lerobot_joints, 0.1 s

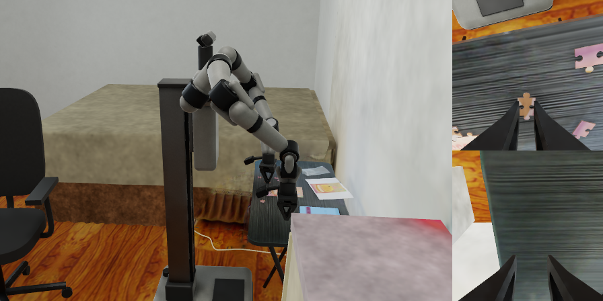R joints -51 74 -76 -95 -79 -46 -18, 346 -364 81, 1 0 -100, 5 100 0, 28. L joints -43 48 -85 -109 -72 -30 -53, 298 94 12, 1 -1 -100, 22 98 0, 13. Torso joints 649. Base. Camera 208 -1732 822, -5 94 -34, 100 6 0
{"right_j1.pos": -51.4, "right_j2.pos": 74.4, "right_j3.pos": -76.4, "right_j4.pos": -94.8, "right_j5.pos": -79.0, "right_j6.pos": -45.8, "right_j7.pos": -18.0, "right_grip.pos": 31, "left_j1.pos": -42.9, "left_j2.pos": 48.0, "left_j3.pos": -85.0, "left_j4.pos": -109.0, "left_j5.pos": -71.7, "left_j6.pos": -29.9, "left_j7.pos": -53.3, "left_grip.pos": 15, "t1.pos": 648.6, "forward.pos": 0.0, "left.pos": 0.0, "turn_left.pos": 0.0}

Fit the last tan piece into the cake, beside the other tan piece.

{"right_j1.pos": -51.4, "right_j2.pos": 74.4, "right_j3.pos": -76.4, "right_j4.pos": -94.8, "right_j5.pos": -79.0, "right_j6.pos": -45.8, "right_j7.pos": -18.0, "right_grip.pos": 30, "left_j1.pos": -43.2, "left_j2.pos": 48.6, "left_j3.pos": -85.0, "left_j4.pos": -109.6, "left_j5.pos": -71.2, "left_j6.pos": -29.9, "left_j7.pos": -53.5, "left_grip.pos": 5, "t1.pos": 648.6, "forward.pos": 0.0, "left.pos": 0.0, "turn_left.pos": 0.0}
